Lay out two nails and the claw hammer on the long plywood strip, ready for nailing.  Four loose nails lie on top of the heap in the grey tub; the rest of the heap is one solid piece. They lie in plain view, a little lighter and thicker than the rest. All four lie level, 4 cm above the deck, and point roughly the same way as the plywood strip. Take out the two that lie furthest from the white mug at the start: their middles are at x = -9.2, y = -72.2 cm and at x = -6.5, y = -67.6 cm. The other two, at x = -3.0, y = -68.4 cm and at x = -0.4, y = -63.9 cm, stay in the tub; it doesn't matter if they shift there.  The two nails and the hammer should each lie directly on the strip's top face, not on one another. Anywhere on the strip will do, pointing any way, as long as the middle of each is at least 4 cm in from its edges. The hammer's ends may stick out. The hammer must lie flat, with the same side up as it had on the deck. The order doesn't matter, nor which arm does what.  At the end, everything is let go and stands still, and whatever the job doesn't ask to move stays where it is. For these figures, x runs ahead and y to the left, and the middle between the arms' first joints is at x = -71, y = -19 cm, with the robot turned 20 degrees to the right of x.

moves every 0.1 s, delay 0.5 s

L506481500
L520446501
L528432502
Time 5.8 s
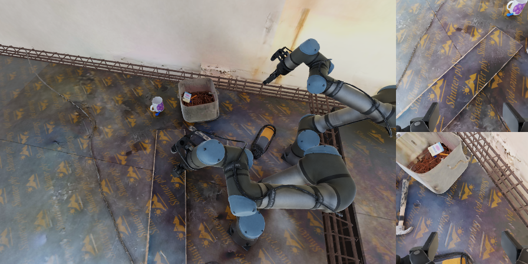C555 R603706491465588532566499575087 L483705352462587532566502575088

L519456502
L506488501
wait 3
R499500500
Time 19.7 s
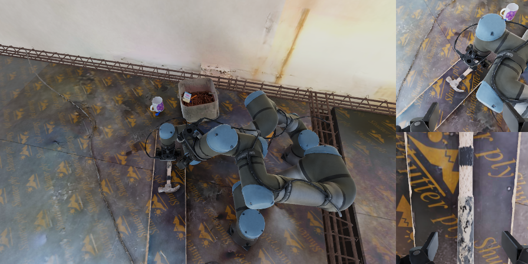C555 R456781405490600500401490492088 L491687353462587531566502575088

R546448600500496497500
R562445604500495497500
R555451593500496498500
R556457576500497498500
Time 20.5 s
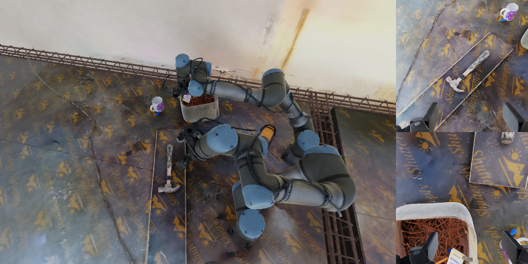C555 R482741488498600501402498482088 L491687353462587531566502575088

R505496504
hold
hold
hold
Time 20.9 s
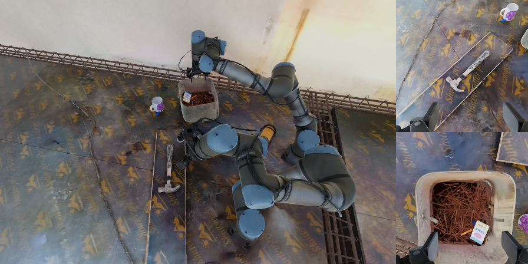C555 R501727511500600500402500478088 L491687353462587531566502575088

hold
R498509503
R493530510500501500500
R487562520500503500500
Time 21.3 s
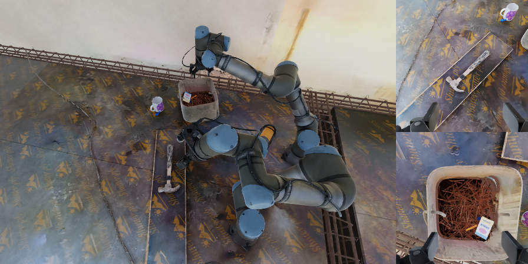C555 R506724516500600500402500478088 L491687353462587531566502575088

R486591527500504499500
R490609531500505499500
R498618530500506500500
R507617526500506500500
R514605520500505500500
R516584514500504499500
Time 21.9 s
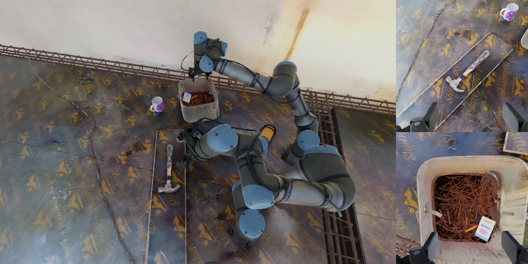C555 R503738520500600500402500480088 L491687353462587531566502575088

R513554508500503500500
R507525503
R502507501
hold
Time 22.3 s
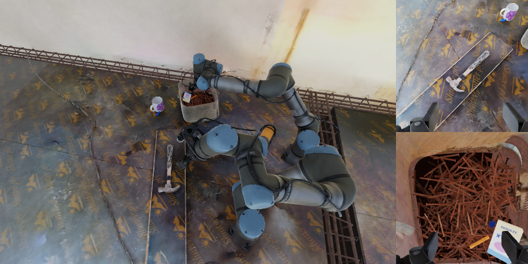C555 R503779530500600500401500487088 L491687353462587531566502575088

hold
hold
hold
hold
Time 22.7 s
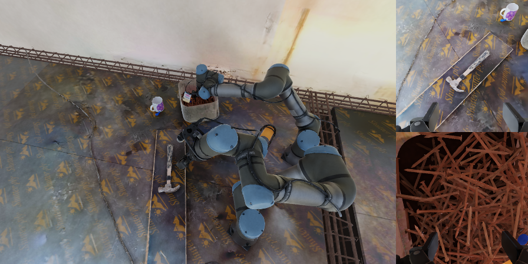C555 R507797533500600500401500490088 L491687353462587531566502575088

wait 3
R500501500500500500460
R500502501500500500460
R500503501500501500460
R500503501500501500460
R500502500500500500460
R500502500500500500469
R500503500500500500480
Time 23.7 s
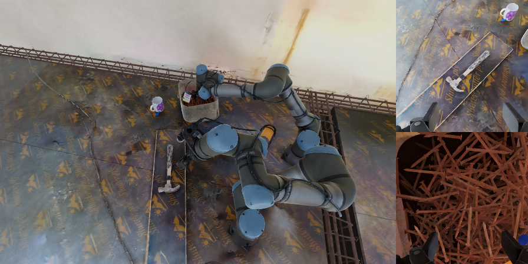C555 R507797533500600500401500490080 L491687353462587531566502575088

R500504500500500500495
R500503500
hold
hold
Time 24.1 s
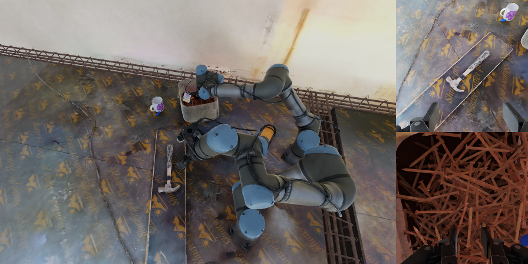C555 R507798533500600500400500491029 L491687353462587531566502575088

hold
hold
R500501500500500500484
R500500500500500500484
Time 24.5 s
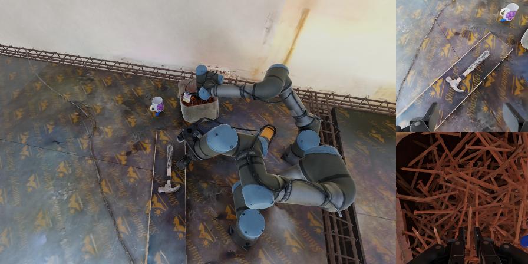C555 R507799533500600500400500491016 L491687353462587531566502575088

R500500500500500500484
hold
hold
hold
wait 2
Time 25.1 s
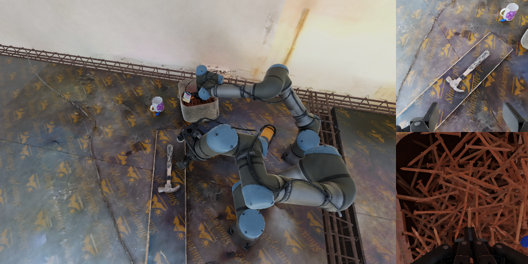C555 R507799533500600500400500490002 L491687353462587531566502575088

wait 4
R500495500
R500490500
R500490500
R498492501
R498496501
R498496501
R499497501
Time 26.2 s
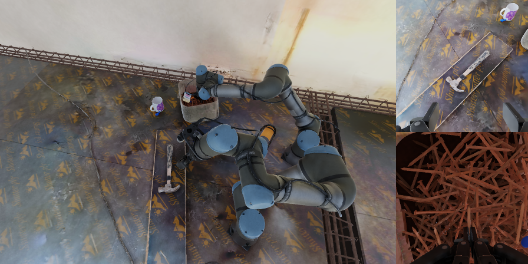C555 R507799533500600500400500490004 L491687353462587531566502575088

R499497501
R499497501
R499498500
hold
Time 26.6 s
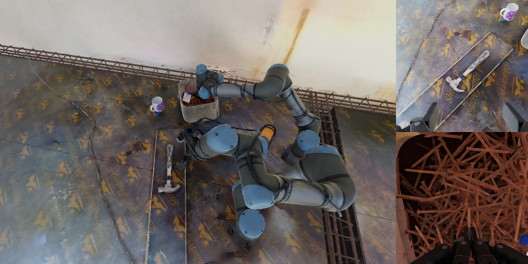C555 R507797533500600500400500490004 L491687353462587531566502575088

hold
hold
hold
R495493496
R480472484
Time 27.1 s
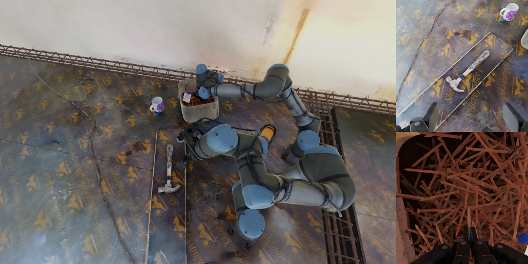C555 R507796534500600500400500490004 L491687353462587531566502575088

R462442465
R450414445
R451397429500501500497
R459388419
R472390416
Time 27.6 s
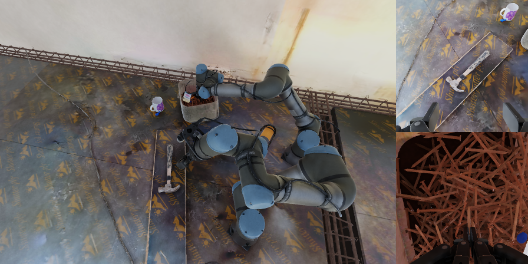C555 R506795533500600500400500491004 L491687353462587531566502575088

R485401422500501500497
R495421436
R500449458
R501478481
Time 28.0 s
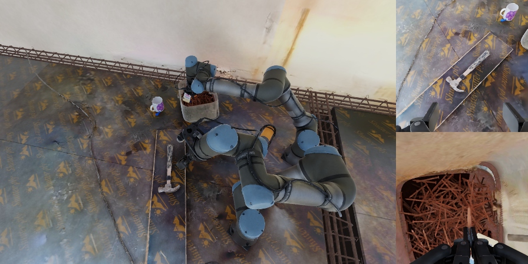C555 R489764512500600500400500491004 L491687353462587531566502575088

R501495495
hold
hold
hold
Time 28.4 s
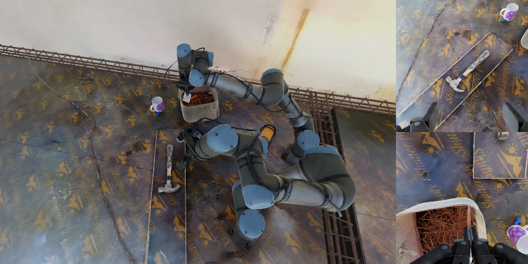C555 R484730486500600500400500492004 L491687353462587531566502575088

hold
R489514492
R464552473
R437602446500501500497
R452584457
R452600445
R455615435
